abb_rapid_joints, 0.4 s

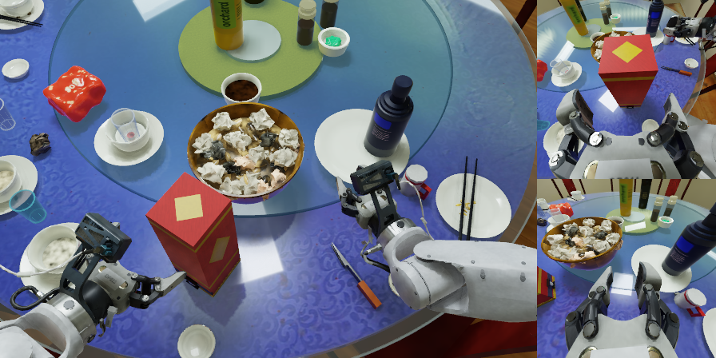R joints -145 41 127 -123 34 40 -27, 542 -157 183, 95 25 -19, 26 -97 2, 38. L joints 87 33 -76 -130 -13 -14 9, 423 207 265, 67 -65 -36, -70 -71 -3, 126. Camera 137 77 900, 51 -9 -85, -18 -98 0
T_ROB_R: MoveAbsJ [-144.8,41.4,126.6,-123.2,34.0,40.0,-27.5], vmax, fine, tool0;
T_ROB_R: g_MoveTo 38.0;
T_ROB_L: MoveAbsJ [87.2,32.8,-75.5,-129.9,-12.8,-14.1,9.4], vmax, fine, tool0;
T_ROB_L: g_MoveTo 125.6;

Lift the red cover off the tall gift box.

T_ROB_R: MoveAbsJ [-134.0,39.6,111.4,-126.2,19.4,31.9,-20.2], vmax, fine, tool0;
T_ROB_R: g_MoveTo 37.6;
T_ROB_L: MoveAbsJ [84.6,27.1,-64.2,-130.9,-2.9,-13.0,21.3], vmax, fine, tool0;
T_ROB_L: g_MoveTo 126.2;
